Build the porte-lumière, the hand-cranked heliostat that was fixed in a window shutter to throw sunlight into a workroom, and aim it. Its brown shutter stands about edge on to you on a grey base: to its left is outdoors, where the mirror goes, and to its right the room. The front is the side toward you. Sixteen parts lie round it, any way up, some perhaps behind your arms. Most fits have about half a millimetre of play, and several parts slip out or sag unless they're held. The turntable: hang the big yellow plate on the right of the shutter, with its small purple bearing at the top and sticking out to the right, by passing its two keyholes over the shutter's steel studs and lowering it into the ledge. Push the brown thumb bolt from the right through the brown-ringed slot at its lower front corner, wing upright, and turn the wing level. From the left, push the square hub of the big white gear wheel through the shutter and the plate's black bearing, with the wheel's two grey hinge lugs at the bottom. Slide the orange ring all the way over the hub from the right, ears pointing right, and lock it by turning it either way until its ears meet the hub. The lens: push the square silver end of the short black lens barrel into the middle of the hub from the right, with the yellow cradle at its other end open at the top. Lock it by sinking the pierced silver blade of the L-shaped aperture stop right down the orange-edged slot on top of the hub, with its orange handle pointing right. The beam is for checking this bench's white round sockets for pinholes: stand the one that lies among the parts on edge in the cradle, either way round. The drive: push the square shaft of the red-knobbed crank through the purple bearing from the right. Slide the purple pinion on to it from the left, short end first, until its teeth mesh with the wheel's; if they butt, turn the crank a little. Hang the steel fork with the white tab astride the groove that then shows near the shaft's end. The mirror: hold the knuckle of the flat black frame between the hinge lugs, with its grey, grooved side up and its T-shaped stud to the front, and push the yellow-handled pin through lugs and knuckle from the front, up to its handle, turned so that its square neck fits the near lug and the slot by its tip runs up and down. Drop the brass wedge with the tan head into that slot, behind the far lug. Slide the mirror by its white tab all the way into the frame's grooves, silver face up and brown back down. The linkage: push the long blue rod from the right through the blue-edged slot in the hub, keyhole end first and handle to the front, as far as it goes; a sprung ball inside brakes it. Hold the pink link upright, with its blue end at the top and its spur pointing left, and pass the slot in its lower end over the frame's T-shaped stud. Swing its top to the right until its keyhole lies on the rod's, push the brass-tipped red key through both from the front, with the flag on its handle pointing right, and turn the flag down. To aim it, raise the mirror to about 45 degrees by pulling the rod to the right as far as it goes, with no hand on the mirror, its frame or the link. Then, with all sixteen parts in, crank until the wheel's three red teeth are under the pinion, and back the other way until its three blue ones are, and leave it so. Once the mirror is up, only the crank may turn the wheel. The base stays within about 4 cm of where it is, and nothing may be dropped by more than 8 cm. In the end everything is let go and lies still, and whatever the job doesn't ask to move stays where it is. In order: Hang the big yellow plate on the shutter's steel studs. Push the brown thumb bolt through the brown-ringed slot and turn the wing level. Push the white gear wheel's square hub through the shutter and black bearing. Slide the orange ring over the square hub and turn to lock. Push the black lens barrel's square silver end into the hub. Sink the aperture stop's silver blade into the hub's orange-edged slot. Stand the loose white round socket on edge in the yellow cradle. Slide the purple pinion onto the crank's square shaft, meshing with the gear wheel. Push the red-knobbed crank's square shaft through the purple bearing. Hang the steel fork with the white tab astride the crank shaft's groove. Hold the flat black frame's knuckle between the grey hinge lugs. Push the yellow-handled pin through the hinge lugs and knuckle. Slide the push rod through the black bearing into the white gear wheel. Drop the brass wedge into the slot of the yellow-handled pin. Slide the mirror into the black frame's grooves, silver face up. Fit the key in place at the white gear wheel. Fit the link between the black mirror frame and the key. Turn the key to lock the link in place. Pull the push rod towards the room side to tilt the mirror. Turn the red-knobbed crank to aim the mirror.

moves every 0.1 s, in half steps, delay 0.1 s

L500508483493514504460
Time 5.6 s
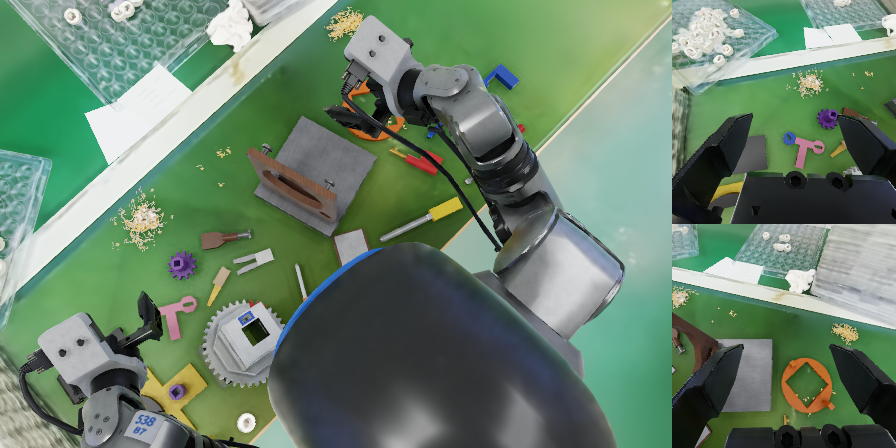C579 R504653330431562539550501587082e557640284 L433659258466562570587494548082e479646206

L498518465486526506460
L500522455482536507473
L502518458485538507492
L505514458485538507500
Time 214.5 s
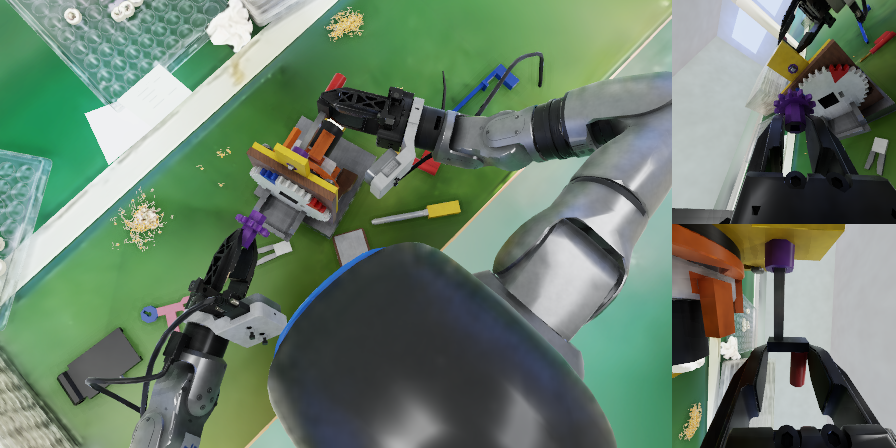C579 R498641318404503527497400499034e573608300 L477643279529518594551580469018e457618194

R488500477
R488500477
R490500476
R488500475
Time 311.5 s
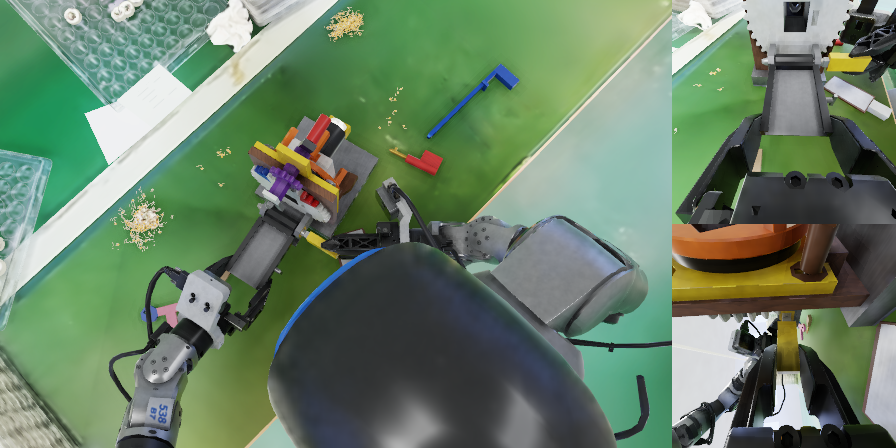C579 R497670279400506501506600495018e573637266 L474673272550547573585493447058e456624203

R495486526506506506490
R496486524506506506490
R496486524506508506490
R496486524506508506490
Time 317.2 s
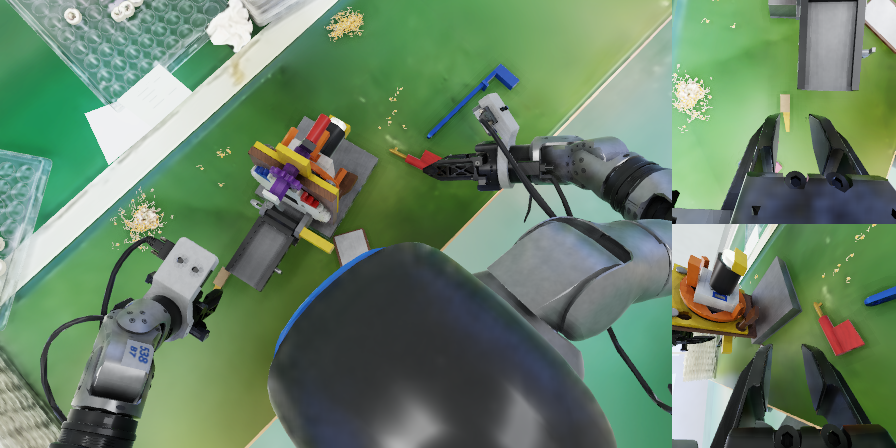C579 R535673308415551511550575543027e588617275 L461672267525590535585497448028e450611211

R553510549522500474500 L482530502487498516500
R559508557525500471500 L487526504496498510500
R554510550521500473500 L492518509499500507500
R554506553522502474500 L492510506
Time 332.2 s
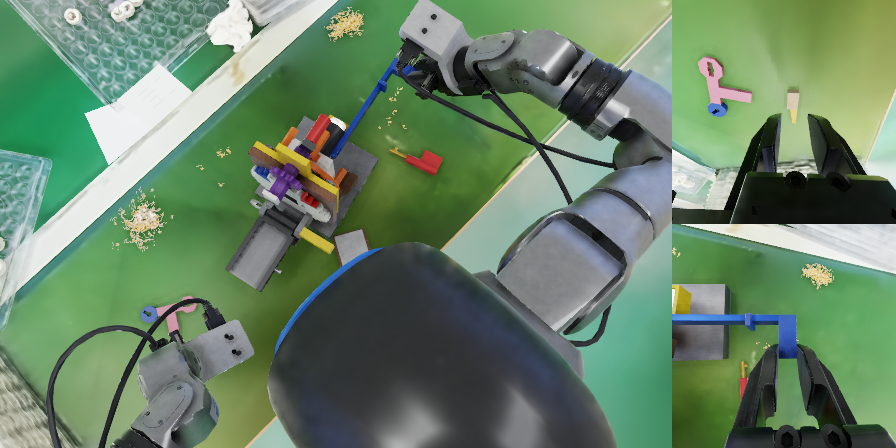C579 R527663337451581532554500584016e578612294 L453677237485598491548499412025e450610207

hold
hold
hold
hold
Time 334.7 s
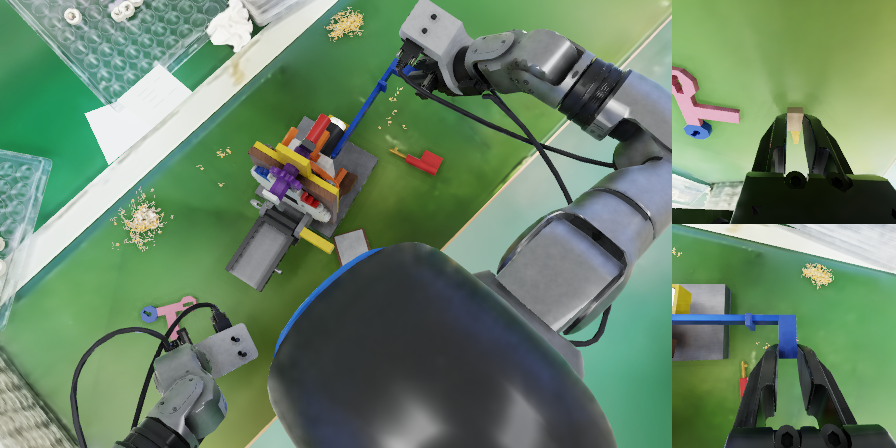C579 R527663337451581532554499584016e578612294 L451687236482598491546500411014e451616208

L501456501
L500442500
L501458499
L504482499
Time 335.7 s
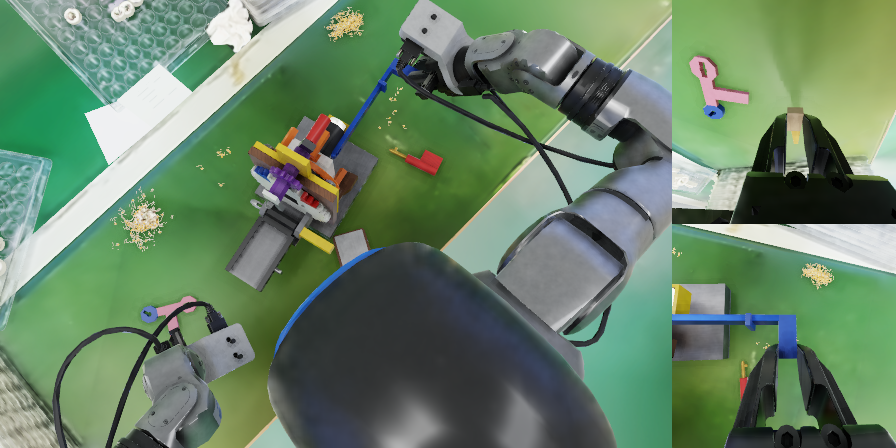C579 R527663337451581532554499584016e578612294 L452679237482598492546501411014e450611207

L529478551517486477490
L532474553517486474490
L534470559520486472490
L529478545515488476490
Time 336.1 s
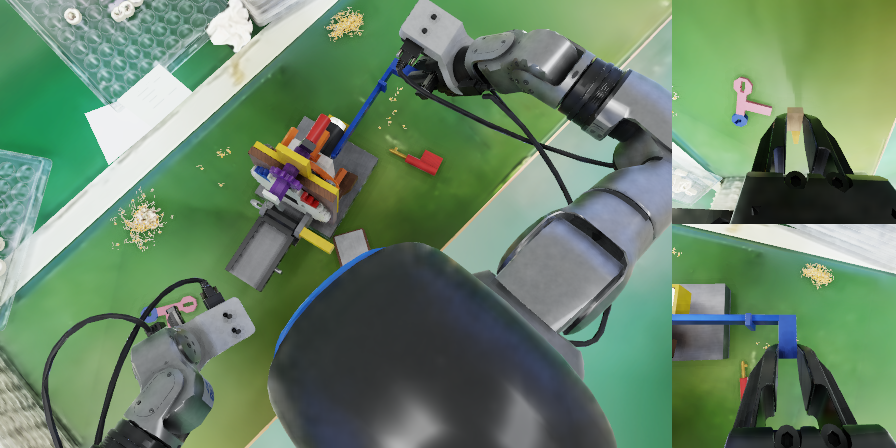C579 R527663337451581532554499584016e578612294 L456675246494600501553504415014e450611208

L530474546518488473490
L532466553521488467490
L536458563527486462490
L535454565529486462490
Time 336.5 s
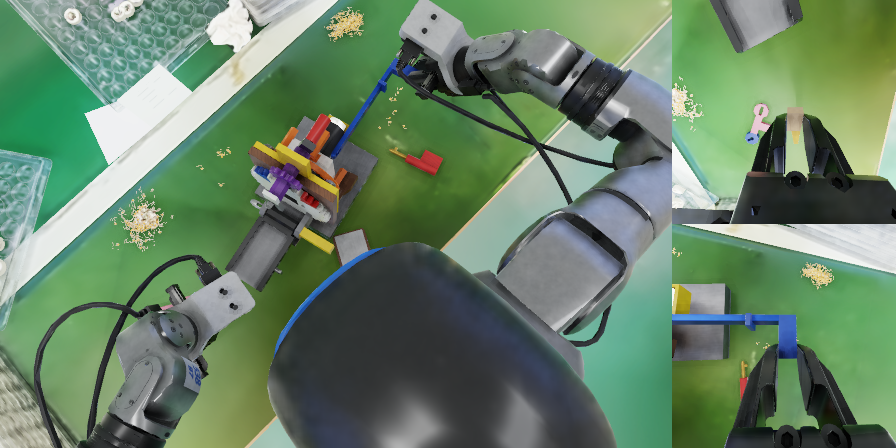C579 R527663337451581532554499584016e578612294 L462670254511599512559504419014e450612209

L530454563529488462490
L526452562532488462490
L520452559534488463490
L516452558534488463490
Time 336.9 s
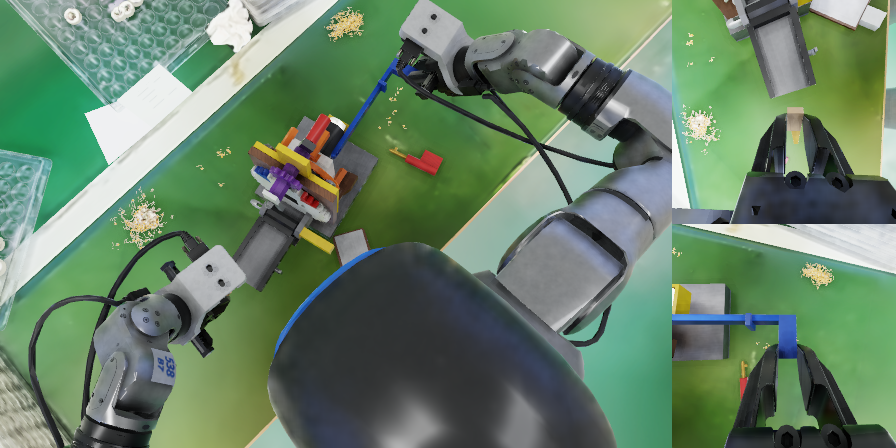C579 R527663337451581532554499584016e578612294 L467663264530591529565503424014e450613208

L509452556535486464490
L506454557535486464490
L501458554536484466490
L498460554536484466490e513536498
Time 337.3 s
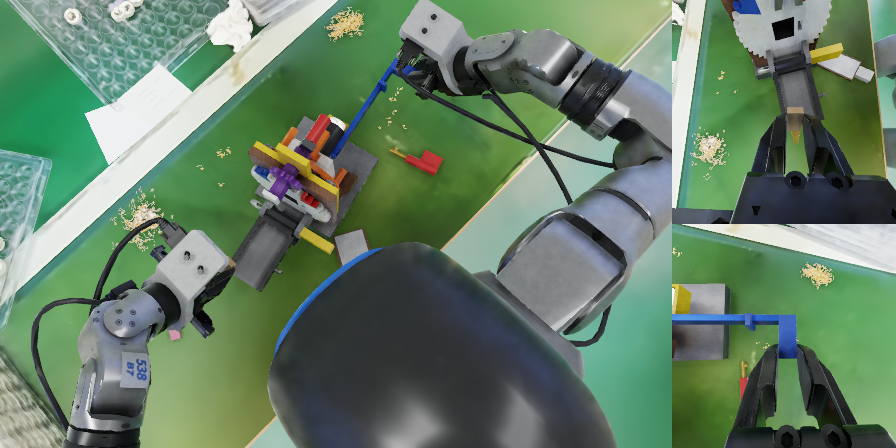C579 R527663337451581532554499584016e578612294 L469657272545576548571502430014e452616207

L495466554536480466490e516542501
L491468555535480467490
L493478558534478469490
L498486562532478467490
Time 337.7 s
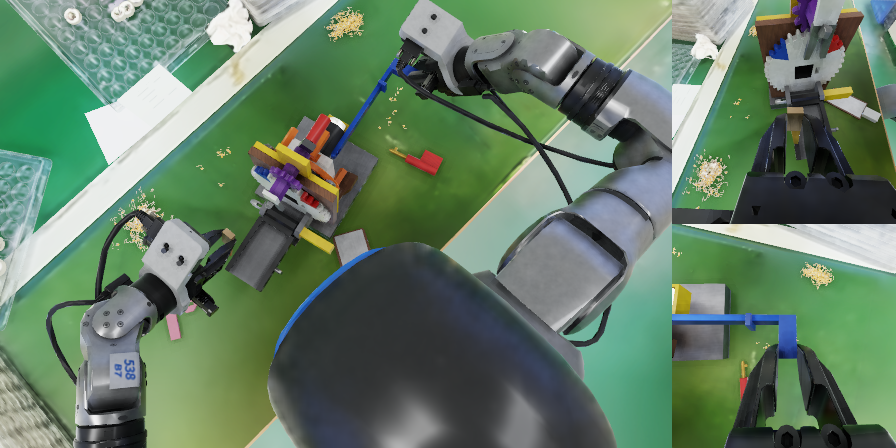C579 R527663337451581532554499584016e578612294 L470654281552555565578500437014e454623207

L498490542522484477490
L500492534517488483490
L507494532514490486490
L512494534513492484490
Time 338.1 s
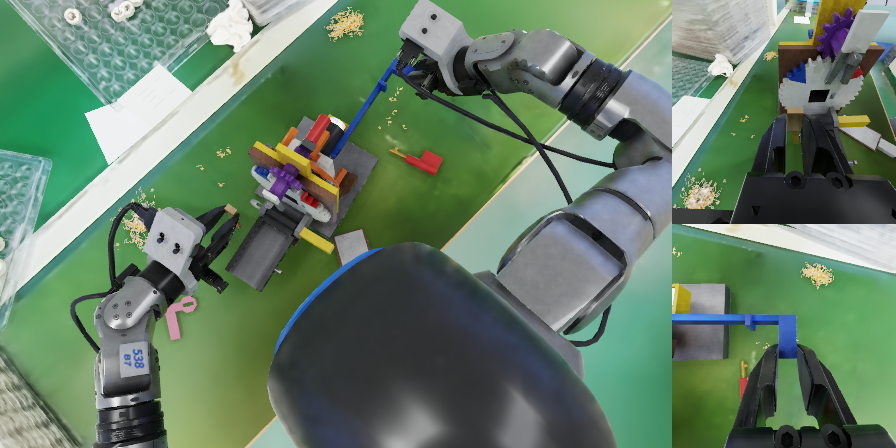C579 R527663337451581532554499584016e578612294 L471654289552540575583497444014e457629210

L509498528510492487490
L507500521507494490490
L507498515507496493490
L506502511504498496490
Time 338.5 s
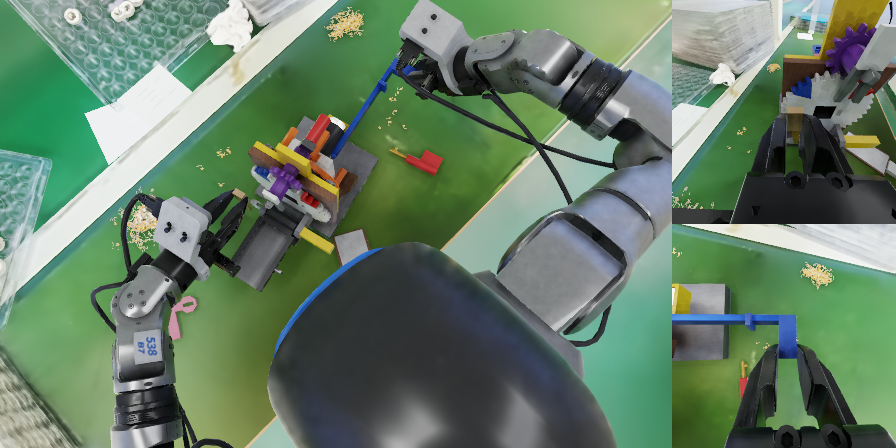C579 R527663337451581532554499584016e578612294 L473654293552533579584495447014e459633213

L506506508504498496490
L506510508
L506510508
L503504506
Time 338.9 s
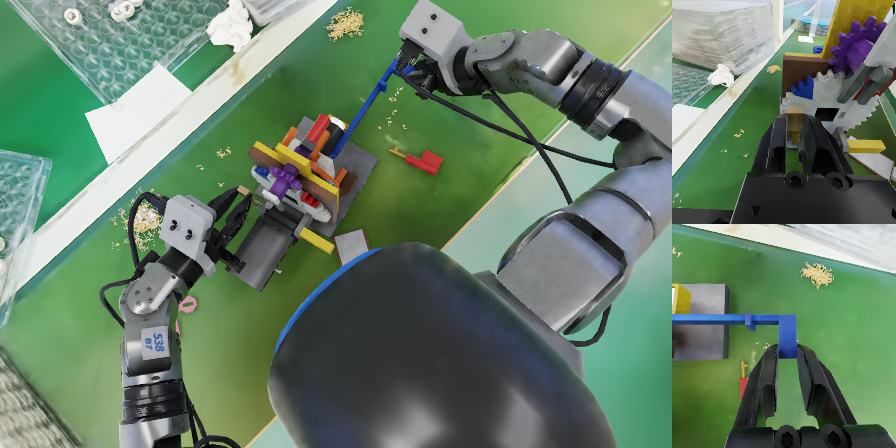C579 R527663337451581532554499584016e578612294 L474656295552531580585494447014e460634214

hold
hold
hold
hold
hold
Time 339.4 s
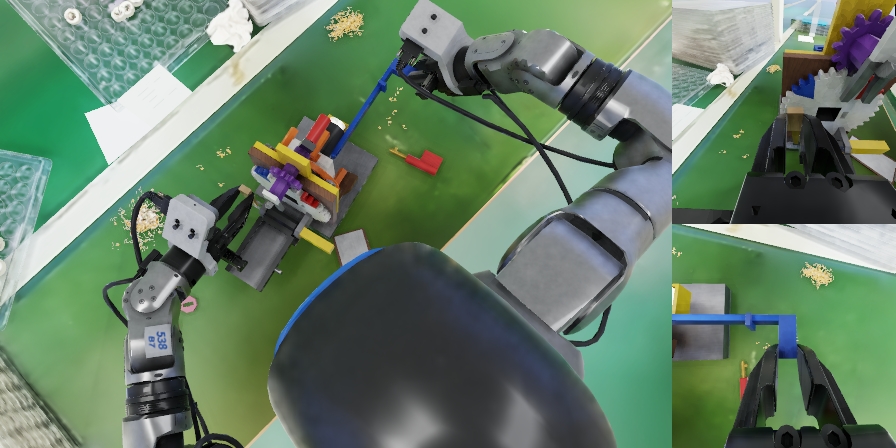C579 R527663337451581532554499584016e578612294 L474657295552531580585494447014e461635214

L501500501503500497490
L504504501506500497490
L504506501506500497490
L503506500
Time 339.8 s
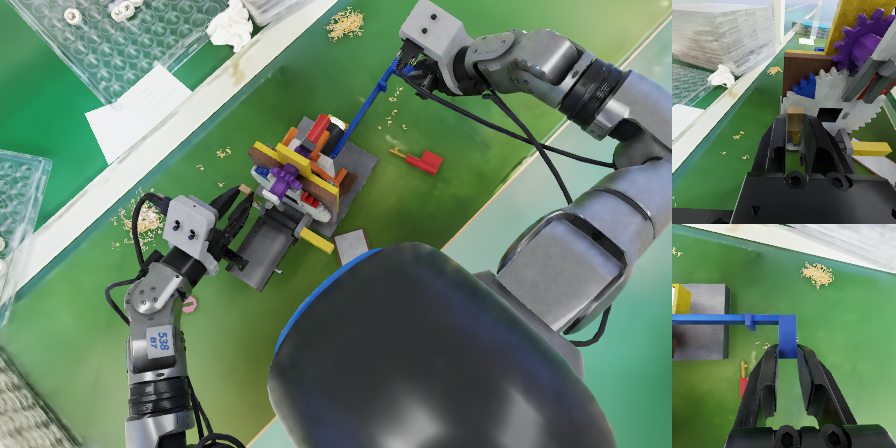C579 R527663337451581532554499584016e578612294 L474657295551528581585494448014e461635214

L501504499
hold
hold
hold
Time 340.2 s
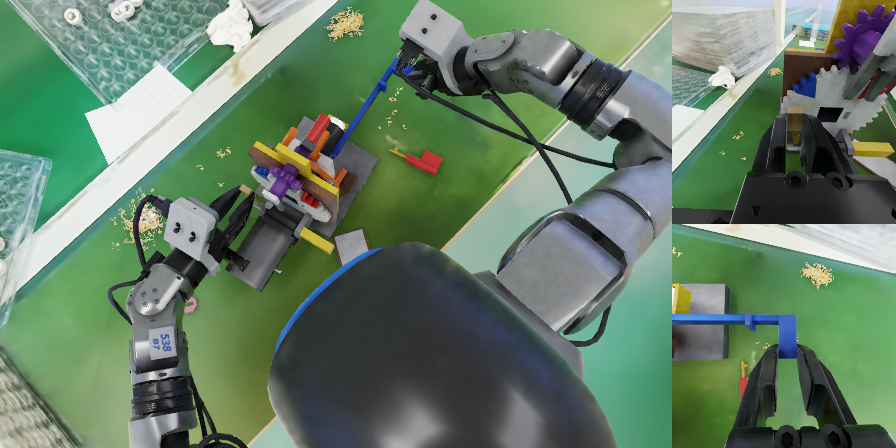C579 R527663337451581532554499584016e578612294 L474658295551527581585494448014e462636214

hold
L504504499
L504506499
L503508500
L501508499
L501508499
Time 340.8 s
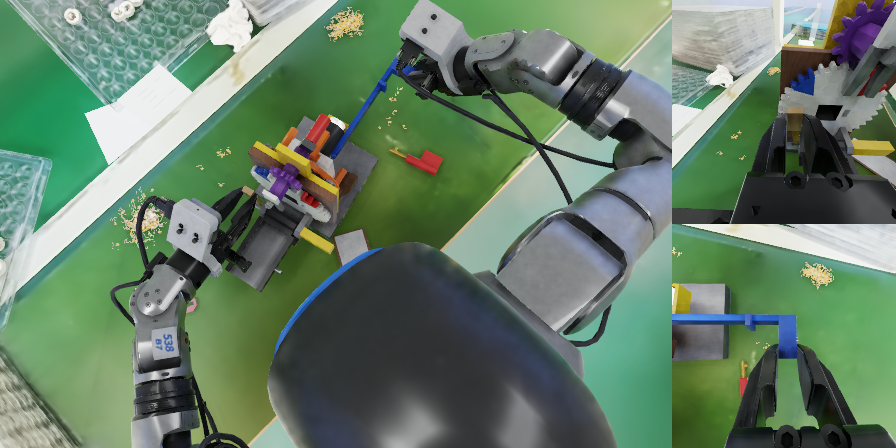C579 R527663337451581532554500584016e578612294 L475659295552527581585494448014e462636214

L501506499
L500506500
L501508499
L501508499501500499490
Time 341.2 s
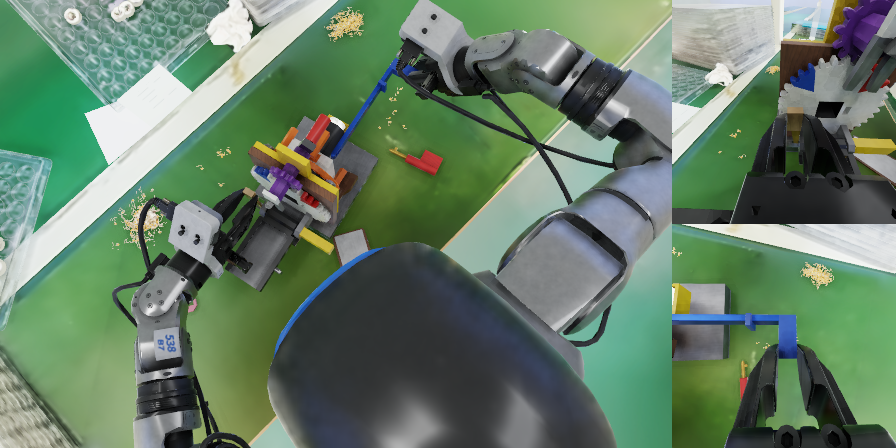C579 R527663337451581532554500584016e578612294 L475660295552527581585494448014e463637214

L503510500
L503512500
L501516499501502501490
L504512499
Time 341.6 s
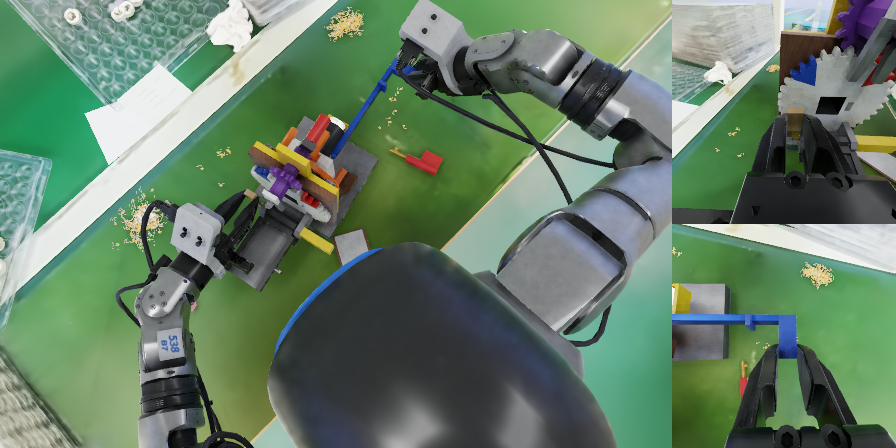C579 R527663337451581532554500584016e578612294 L475662295552527581585494448014e463637215

L503514500
L504514499
L501514499
L504514499
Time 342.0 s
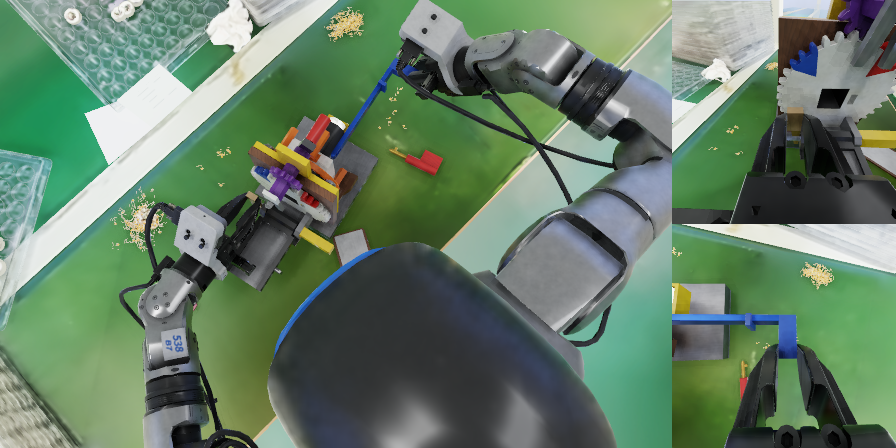C579 R527663337451581532554500584016e578612294 L475664295552526581585495447014e464638215

L503516497
L503516497
L503510500
L503506500
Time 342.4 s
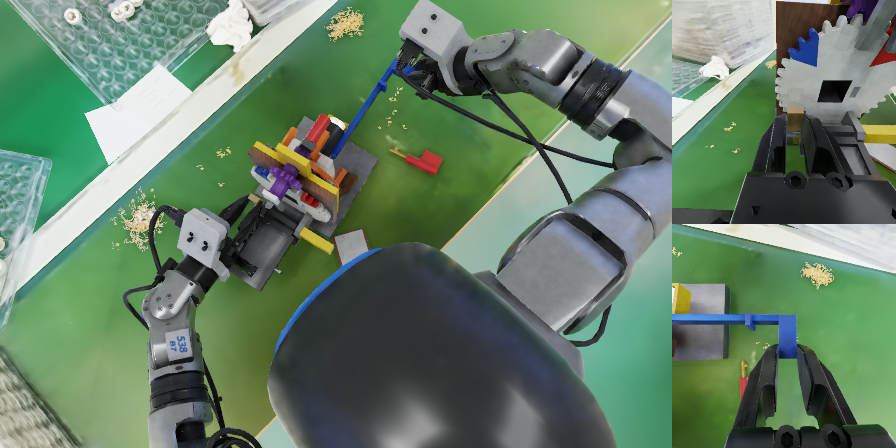C579 R527663337451581532554500584016e578612294 L476666294552526581585495447014e465639216

L501504499
L501504499
L503504500
L503504500
L501504499
L501504499
L501504499
L500500500
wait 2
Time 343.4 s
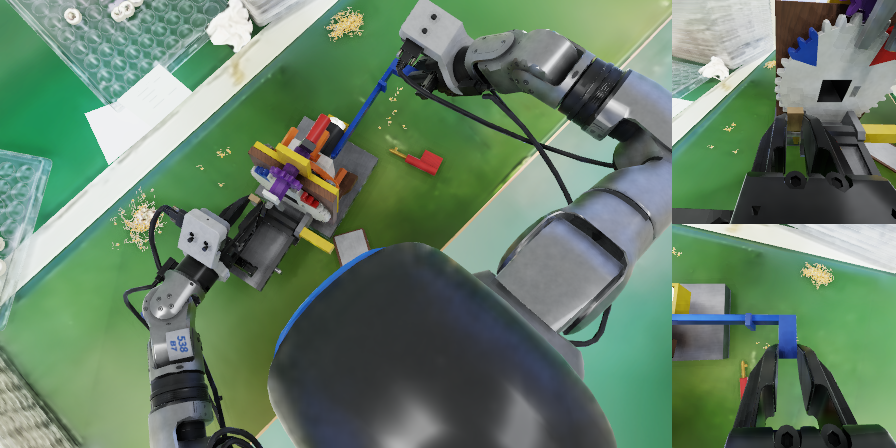C579 R527663337451581532554500584016e578612294 L476666294552526581585495447014e465639216

hold
hold
L499498499500500500514
L499498499499500499509
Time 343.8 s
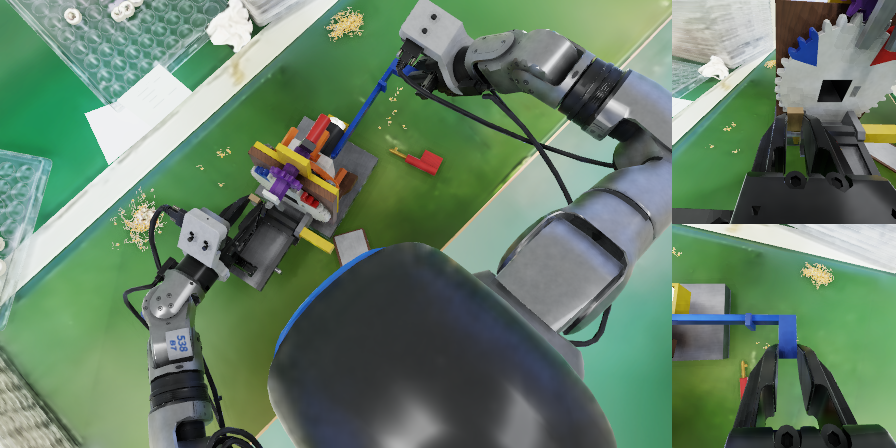C579 R527663337451581532554500584016e578612294 L476666294552526581585495447015e465639216

L499496499501500499506
L499490501
L489486489
L479484476
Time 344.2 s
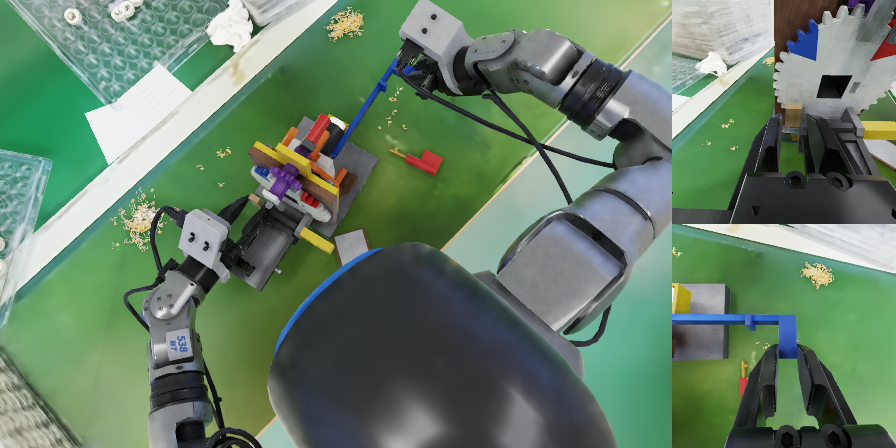C579 R527663337451581532554500584016e578612294 L476667294553528580584494447023e465639215

L478470468507506510500
L486458469514514520500
L498452467516522527500
L508456466516528530500
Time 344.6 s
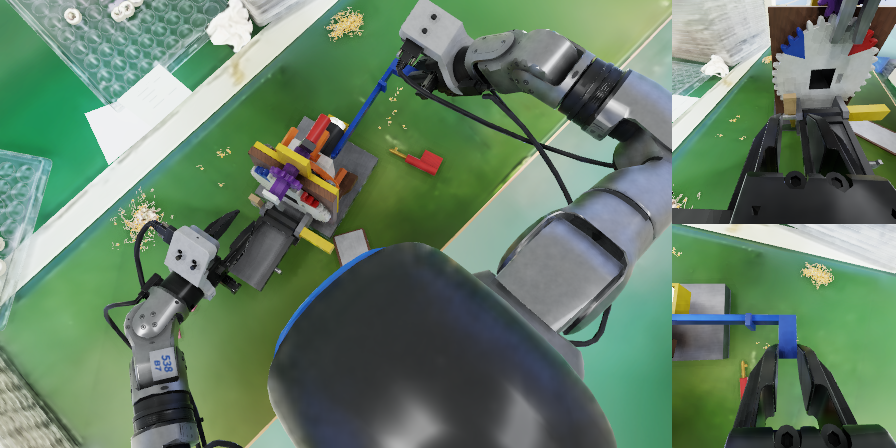C579 R527663337451581532554500584016e578612294 L473664287555530578582502442023e462636210

L521460462513532530512
L531464460510536527512
L541470459507538524507
L545478457503540520500
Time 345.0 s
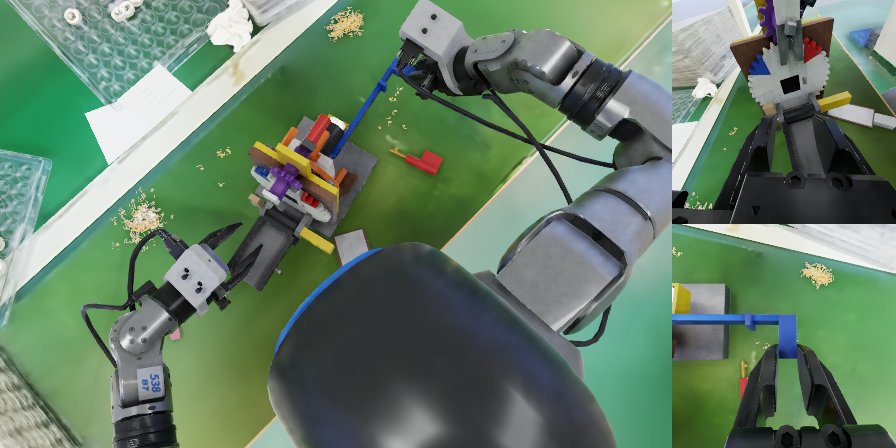C579 R527663337451581532554500584016e578612294 L477658280564536568567517428034e459631206

L549484459502542518500
L548488460497542517500
L549494461496542516500
L546500461493542516500
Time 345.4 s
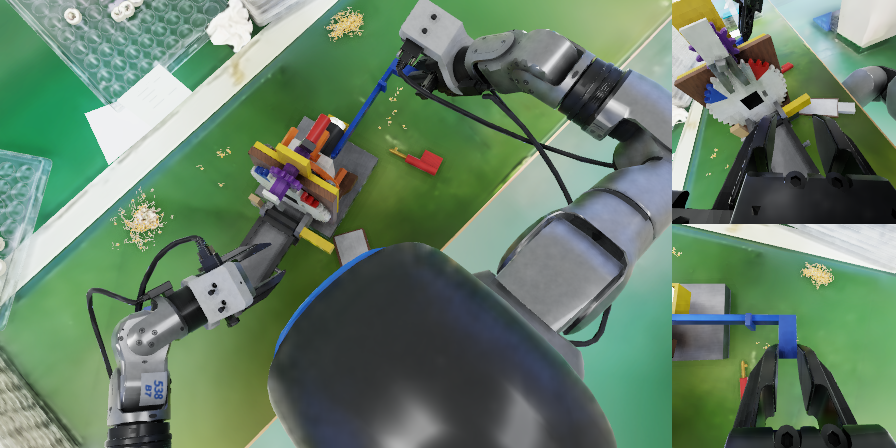C579 R527663337451581532554500584016e578612294 L485656273575545549544522413034e457628205

L545504466493542516500
L542506468490540516500
L541506473490540516500
L539506474490540516500e500508534
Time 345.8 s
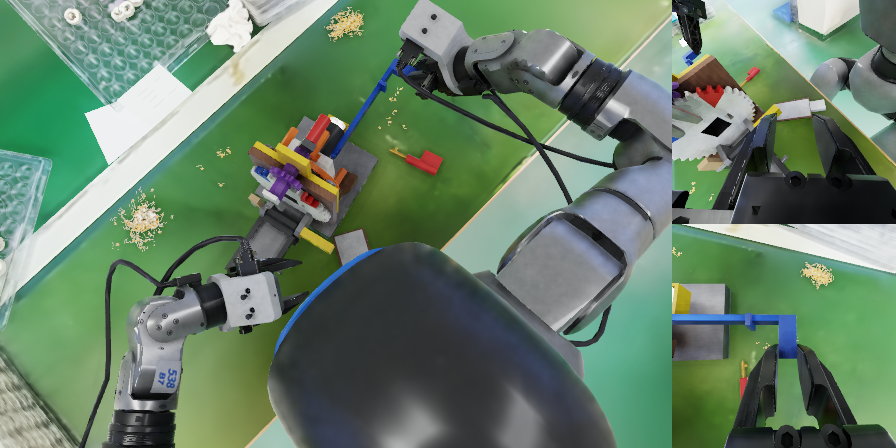C579 R527663337451581532554500584016e578612294 L493657267580554526518520404034e456627209

L539506480492540517500e500510542
L537506486492540517500
L535504493493540518500
L538504495493540518500
